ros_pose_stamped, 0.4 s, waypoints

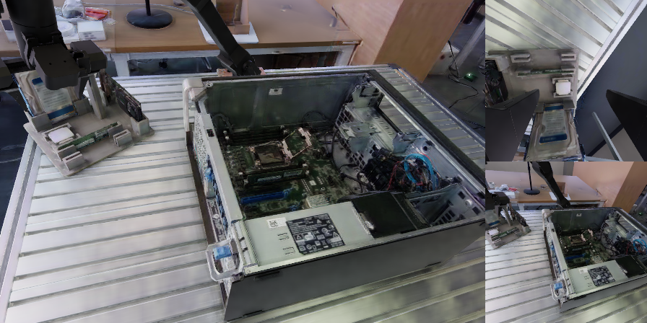R 376 -257 158, 5 -14 -99, 87 -47 11, 86. Camera 719 168 504, -68 -12 -72, -29 95 11
pose: {position: {x: 0.3761, y: -0.2568, z: 0.1580}, orientation: {x: 0.858, y: 0.509, z: -0.015, w: 0.073}}
gripper: {position: 0.0858}

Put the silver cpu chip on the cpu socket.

pose: {position: {x: 0.3585, y: -0.2996, z: 0.0765}, orientation: {x: 0.846, y: 0.518, z: -0.108, w: 0.062}}
gripper: {position: 0.0860}
